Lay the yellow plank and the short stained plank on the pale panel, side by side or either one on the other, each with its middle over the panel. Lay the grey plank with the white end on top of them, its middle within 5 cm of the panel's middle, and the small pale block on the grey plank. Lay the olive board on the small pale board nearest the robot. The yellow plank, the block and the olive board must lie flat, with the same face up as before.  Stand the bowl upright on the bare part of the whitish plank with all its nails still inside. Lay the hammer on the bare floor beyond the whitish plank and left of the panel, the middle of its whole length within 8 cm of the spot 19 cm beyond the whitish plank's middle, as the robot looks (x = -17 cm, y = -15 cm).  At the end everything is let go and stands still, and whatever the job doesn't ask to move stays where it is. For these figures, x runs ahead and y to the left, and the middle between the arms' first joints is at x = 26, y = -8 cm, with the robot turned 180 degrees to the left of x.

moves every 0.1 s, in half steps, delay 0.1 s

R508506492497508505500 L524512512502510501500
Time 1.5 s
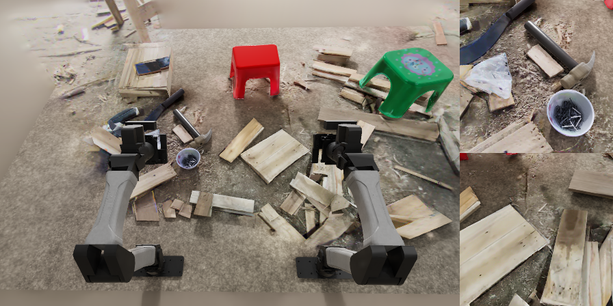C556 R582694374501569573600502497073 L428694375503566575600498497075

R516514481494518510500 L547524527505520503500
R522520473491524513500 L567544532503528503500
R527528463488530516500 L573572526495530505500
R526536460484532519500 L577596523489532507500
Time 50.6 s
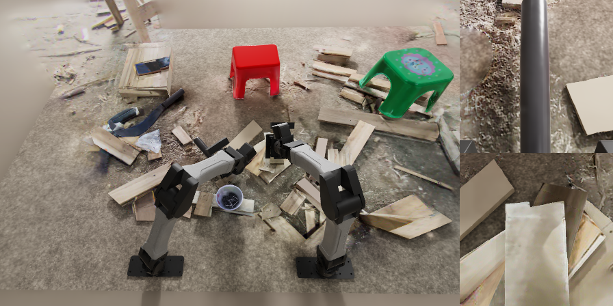C556 R547734401498577563600503499061 L487742384460572557580497560029

R503504497499502498514 L494512493497500503520
R501504498499502498511 L494512493497500503517
L499516490492502500500
L501518489491502498500
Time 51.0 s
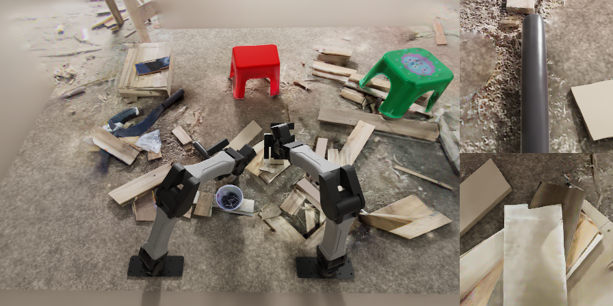C556 R547734401500577564600502498075 L486742385457570557579498561047

L503518489491502498500
L503518489491502498500
L501516489491502498500
L500514492494502500500
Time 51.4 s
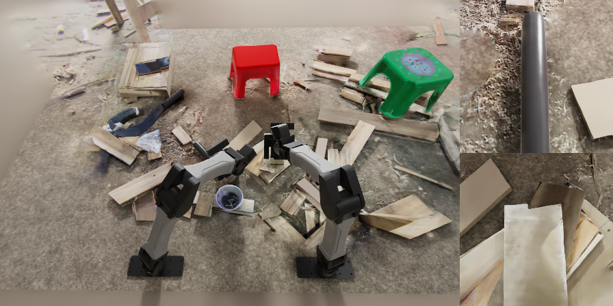C556 R547734401500577564600502497074 L486742384458571557579498561047

L498512494
L499508498
L500504500
hold
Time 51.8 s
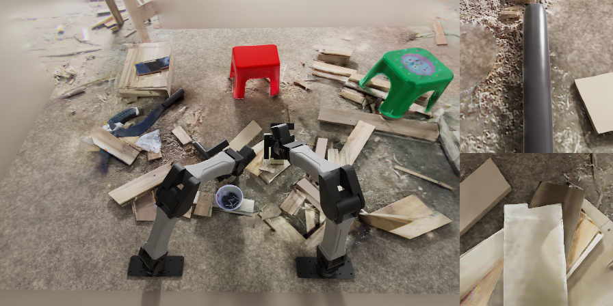C556 R547734401500577564600502497074 L486744383458572555579499561047

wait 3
R499478490 L501478502
R501454481 L499454502
R509428471 L497428511
R514400469509498504500 L498406521503504495500
R523392465514498506500 L479414543504512493520
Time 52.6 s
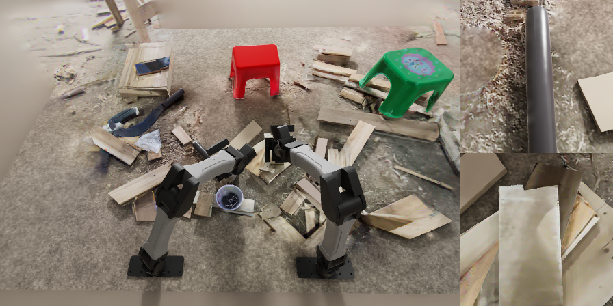C556 R549733395502581558600500497074 L485740382457573553580504560047

R536402457514498506500 L463426562503520489520
R535430459509498504500 L455432562504518491513
R541446460507498502500 L442440553498524494500
R543454459504498501500 L443454549495528495500
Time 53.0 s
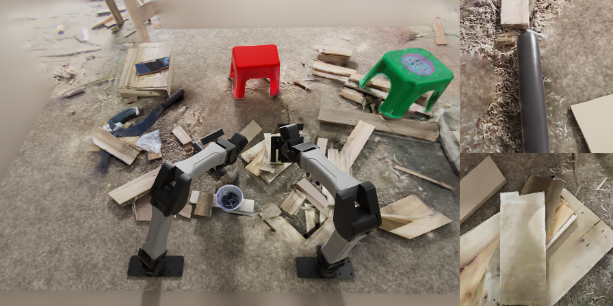C556 R553722388501579561600501497074 L480736391462575555584502555067

R547450452504496501500 L439462550493532496500
R534452472509496502500 L452462536495526495500
R533450470509496504500 L452460536496526495500
R537454463507496502500 L454458544498530494500
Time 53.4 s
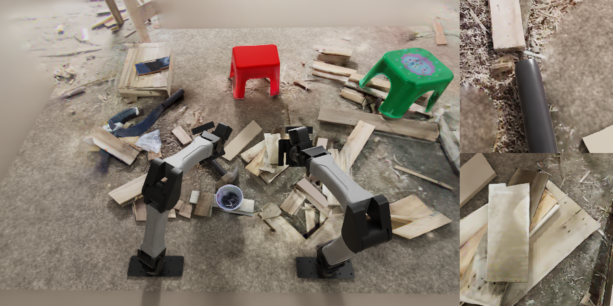C556 R558718382502579561600501496074 L471736399469578554589504545067

R547452452505496503500 L448456554498532492500
R535456468509496502500 L455456541498524494500
R533456468509494502500 L459456548500524494500
R531462462506494500500 L468454558504526493500
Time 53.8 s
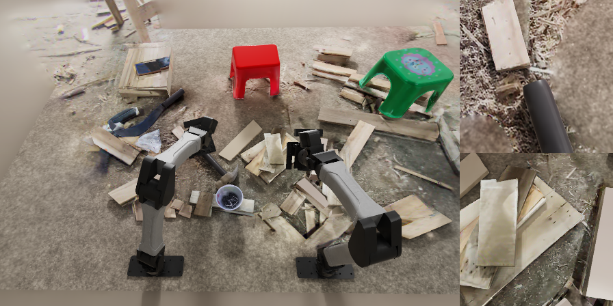C556 R564714375502579561600502495074 L461737404477582552594505534067

R537462461504494501500 L473460559504526493500
R531460469507494502500 L469472554502522493500
R523466477507494502500 L474480542503518495500
R519472478507494502500 L481478536503516495500
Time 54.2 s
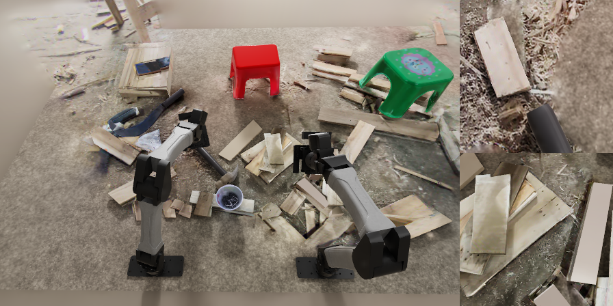C556 R569710369501579561600502496074 L456735410485584552597503523067

R517476479506494500500 L487474535505512495500
R518476481506496500500 L487470537507510494500
R516474483506496500500 L486470533505508496500
R517476485506496500500 L485472529505506496500
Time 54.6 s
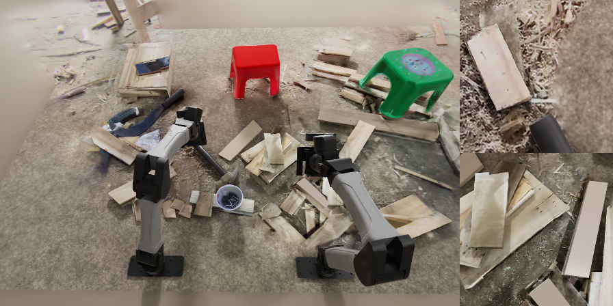C556 R571709367501579561600502496074 L454735414490585552599502517067

R515476486506496500500 L485474527505506496500
R515476486506496500500 L483474528505506496500
R513478486504496501500 L484474525505504496500
R510482491506496500500 L489472522506502498500
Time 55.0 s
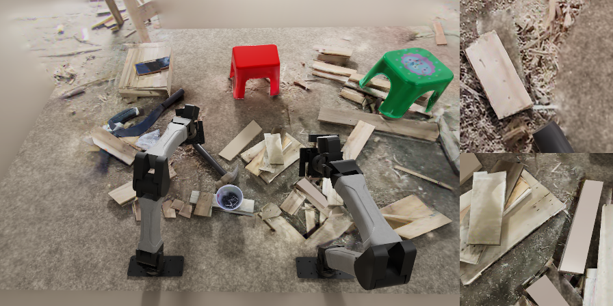C556 R573707365501579561600502496074 L452735416492586551599501513067

R507482496506496500500 L492472517506500498500
R505482496506496500500 L497472518508498498500
R506480498507496502500 L496472516508498498500
R506480498507498502500 L496472516508498498500
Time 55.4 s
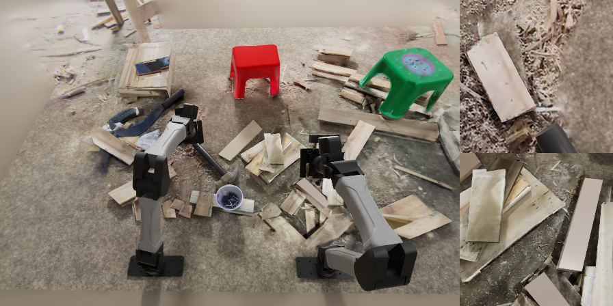C556 R573707364500579561600502497074 L452735416492586551599502512067

R504484499506498500500 L495476514508498498500
R500490500 L494484510
R500494500 L495490505
L499490502
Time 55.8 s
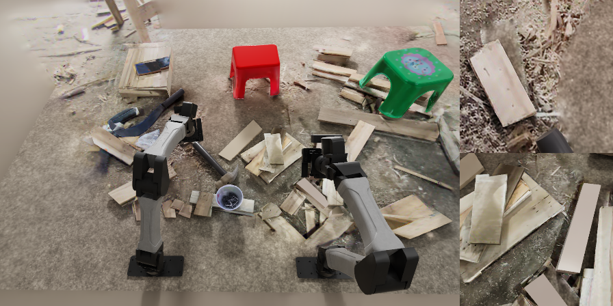C556 R574705364499578563600502498074 L451733418492585553599501513067

L501490504
L503490503
L502490501
L502490501
L501492502
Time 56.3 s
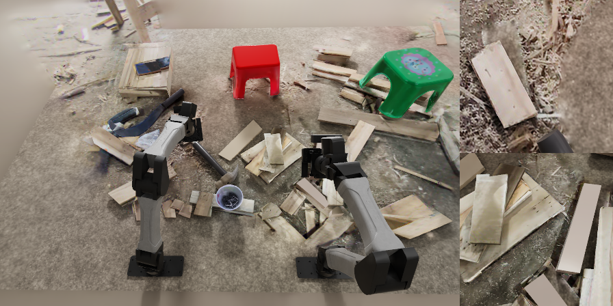C556 R574705364499577563600502498074 L451733418492584553599501513067

L500492500
L502492499
L500492500
L500492500
L500494500
L500492500
L500494500
L500494500
L500494500
L500496500
hold
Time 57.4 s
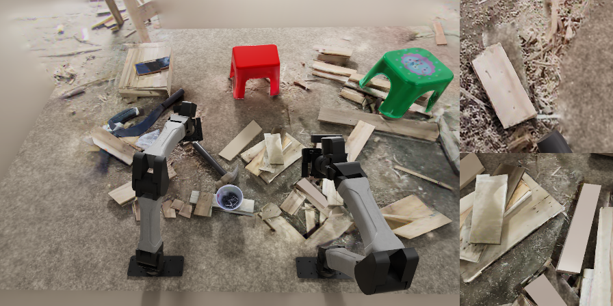C556 R574705364499577563600502498074 L451732418492584554599500513067

hold
hold
L495506505502492499500
L491510511504484501500
L482518519507470502500
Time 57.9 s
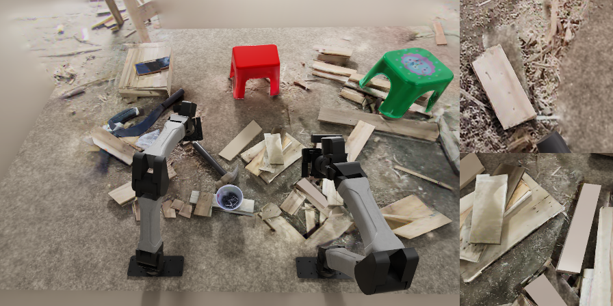C556 R574705364499577563600502498074 L451732419493583555599500514067

L472528526509460504500
L465540532512454507500
L460552536513454509500
L457570532509454512500
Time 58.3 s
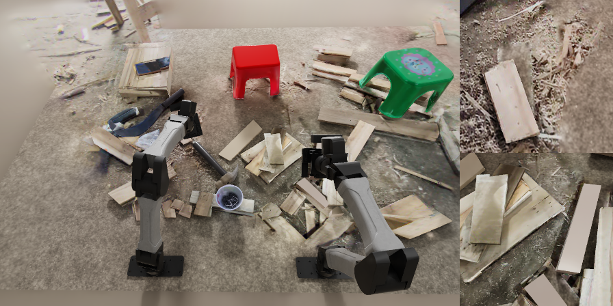C556 R574705364499577563600502498074 L449730424485578561596497528067

L456586529506456515500
L459590524502462516500
L462584519502468514500
L465578518504472514500
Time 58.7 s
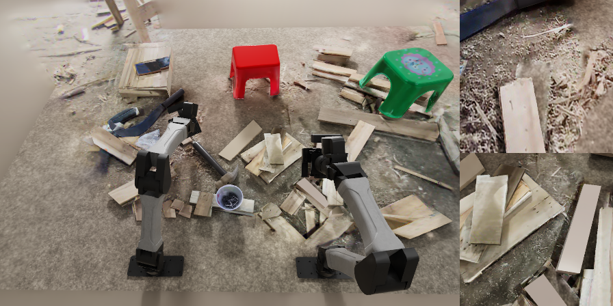C556 R574705364499577563600502498074 L444735430469571564589497546067

L469574517503474512500
L471584508497478513500
L474594503495480512500
L479582499492484510500
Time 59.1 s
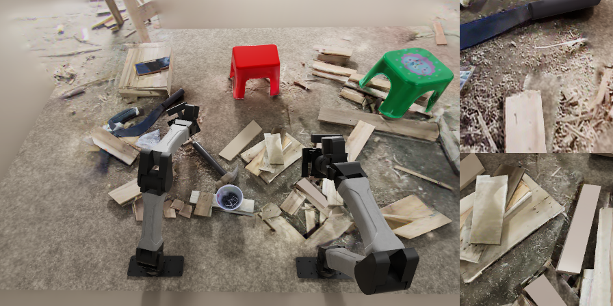C556 R574705364499577563600502498074 L442738434462566565585497553067

L484568494491488506500
L488556493491492506500
L490552492491492505500
L490554492491494505500
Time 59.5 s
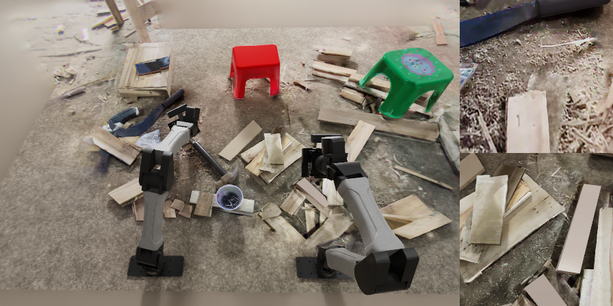C556 R574705364499577563600502498074 L441741434459565564583498555067

L490552492491494505500
L492548492491496505500
L494534493495496504500
L497514497499498502467
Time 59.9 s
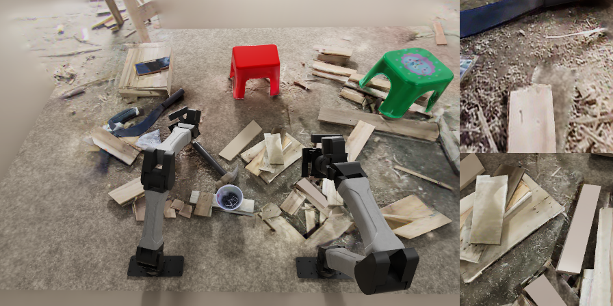C556 R574705364499577563600502498074 L440747434457566561582501557067

L498504499498498501467
L499506498498500501479
L501504498500500500487
L501504498500500500487
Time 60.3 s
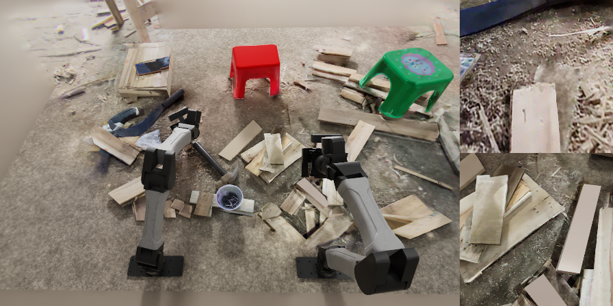C556 R574705364499577563600502498074 L440747434456566561581501558048

L499506498498500501487
L499504498
L501504498
L499494498
L499482498
L500464500
L502448501
L503434510
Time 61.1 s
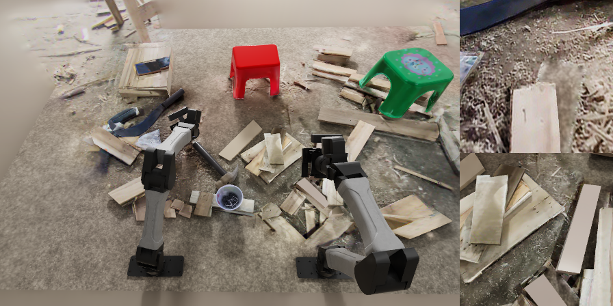C556 R574705364499577563600502498074 L439746432455567558581504558048

L503424512508502498490
L504434514510502497490
L503448512510502497490
L502454508508502498490
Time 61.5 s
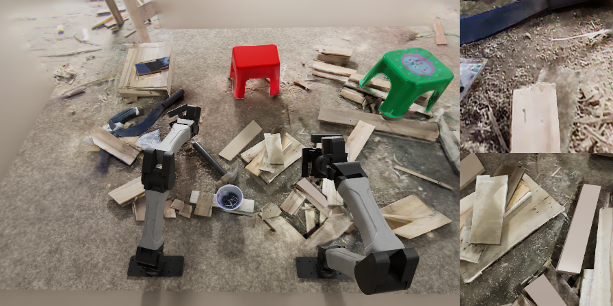C556 R574705364499577563600502498074 L439742432455568558581505558048

L502454508508502498490
L502454508508502498490
L502454508508502498490
L502456508508502498490
L502460506508500498490
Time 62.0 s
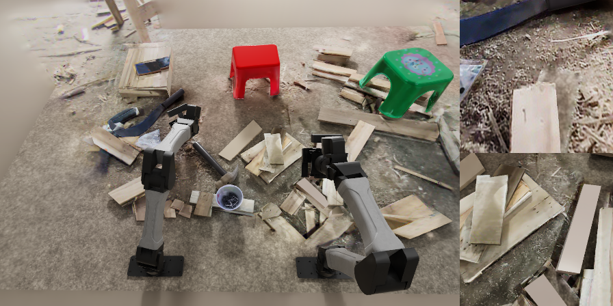C556 R574705364499577563600502498074 L439741433455568558581504558048

L504464505506500498490
L502470506506500498490
L501482504
hold
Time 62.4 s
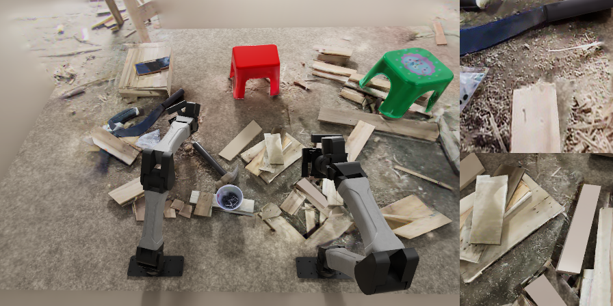C556 R574705364499577563600502498074 L440736434455566560581502558048

L501506498
L501510498
L501510498
L501510498
L501510498
L499510498
L499510498
L501510498
L499510498
L499510498
L499510496
L499510498
L499510496
L522504490498510501490
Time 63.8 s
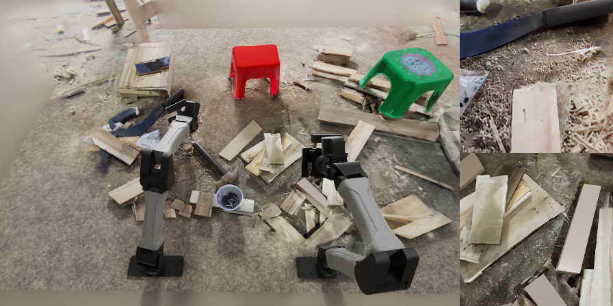C556 R574705364499577563600502498074 L440735434456566561581501558048

L543496484498518501490
L563482474496526499490
L589456476499534498490
L599440481505536496490
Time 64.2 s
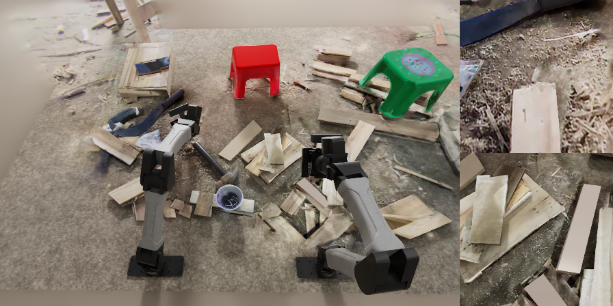C556 R574705364499577563600502498074 L443739431459568561585504553048

L598440479505538496490
L593452475501538498490
L586464472500536500490
L588470474500538500490
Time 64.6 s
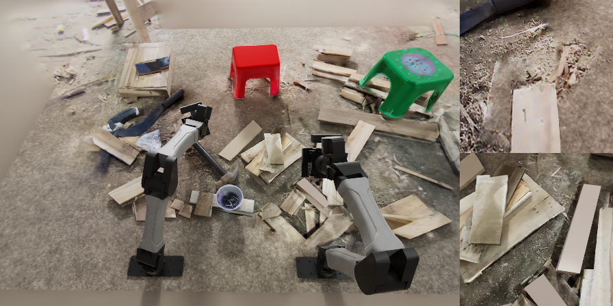C556 R574705364499577563600502498074 L458732428472567568593501537048

L593470470500540500490
L590470471499538498490
L592470471499538498490
L593470470501538498490
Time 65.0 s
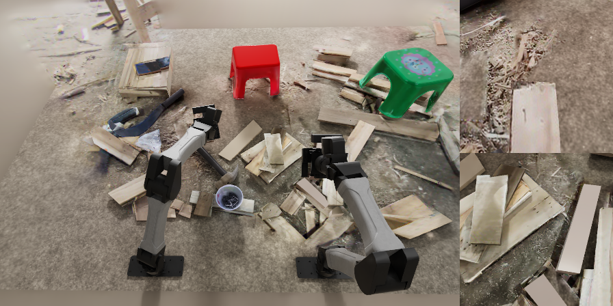C556 R574705364499577563600502498074 L471731424485568571598502519048

L590472471501538498490
L591474469501538498490
L593476468501540498490
L589478469502538499490
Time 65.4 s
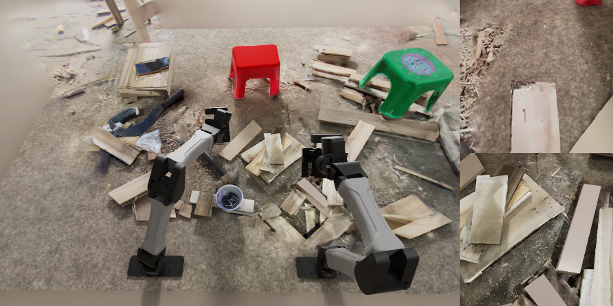C556 R574705364499577563600502498074 L484730421498569572600501502048

L591478469502538499490
L595476470501540498490
L593476475501538498490
L598474477503538495490
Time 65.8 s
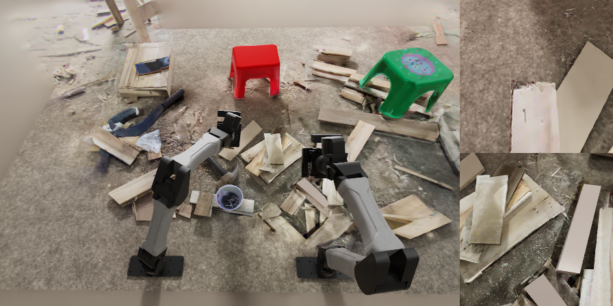C556 R574705364499577563600503498074 L496730415511570570599501484048

L602478478503540497490
L598490477501538498490
L599506475498540501490
L598518473495540504490
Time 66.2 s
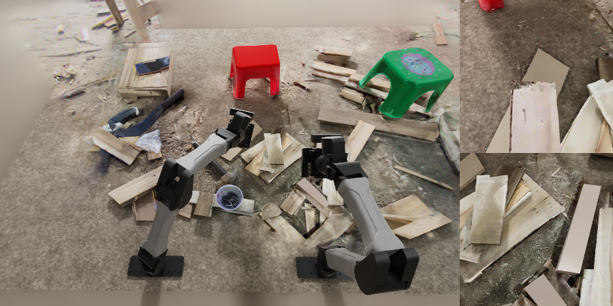C556 R574705364499577563600503498074 L510724412525567569594499466048

L594522472495538504490
L596520472496538501490
L598516471498540501490
L587514476498536501490
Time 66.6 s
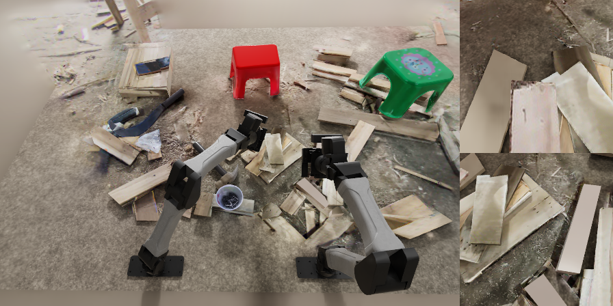C556 R574705364499577563600503498074 L523726409537569562587499450048

L575518477498530501490
L567522480498526501490
L558524484498524501490
L552526486498522501490
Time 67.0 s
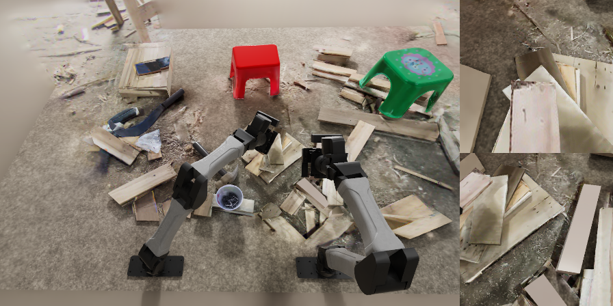C556 R574705364499577563600503498074 L533726406546569557579498439048

L538524488499516502490
L532526489499512502490
L531528492499510502490
L529530492498510501490
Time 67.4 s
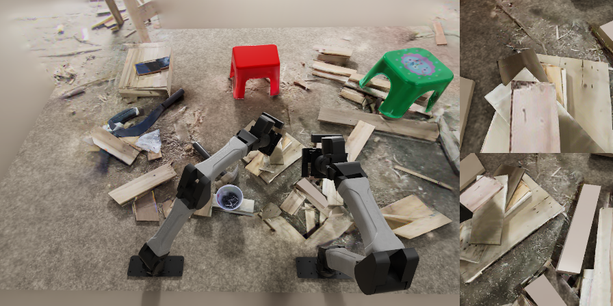C556 R574705364499577563600503498074 L537728405549569554575498434048

L525534491499508502490
L521536492499508502490
L521540494499506502490
L519544493497506503490
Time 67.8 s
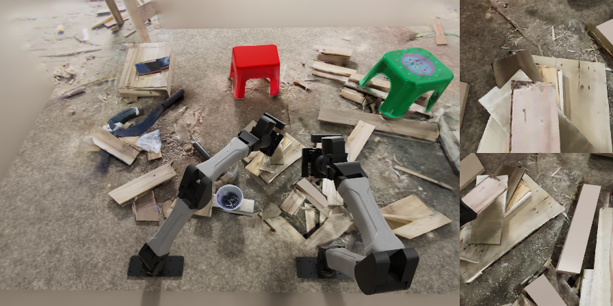C556 R574705364499577563600503498074 L539728406550568553574498433048

L516548491495506504490
L514542490495506504490
L514536490497504503490
L514534490497504503490
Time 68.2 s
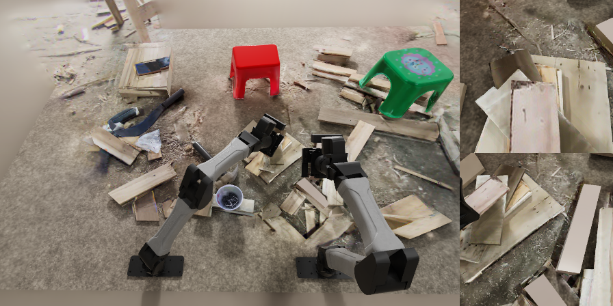C556 R574705364499577563600503498074 L539730406551568553574497433048

L512536491497504505490
L509538489495504505490
L509534489495504505490
L507522494
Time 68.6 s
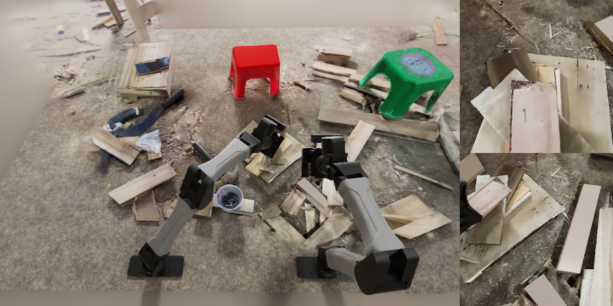C556 R574705364499577563600503498074 L540732405550569552573498432048

L503504497500502500521
L504498499500502500521
L502500499500502500518
hold
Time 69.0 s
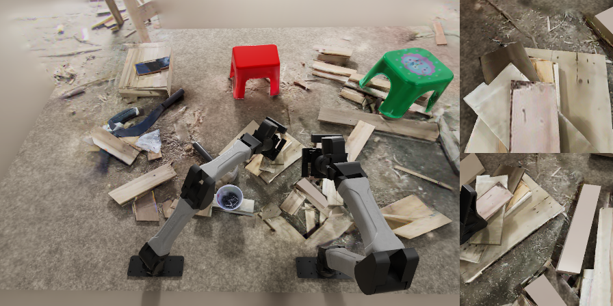C556 R574705364499577563600503498074 L540734405550570551573498432067

hold
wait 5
L494478493
L489458489
L478438479
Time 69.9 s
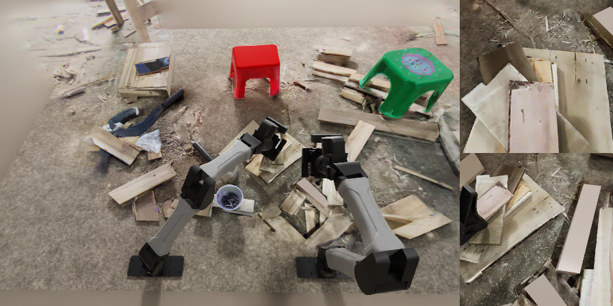C556 R574705364499577563600503498074 L541734404551570551572498431067

L469418469
L458406462
L455392458507498494500
L450390455509498494500
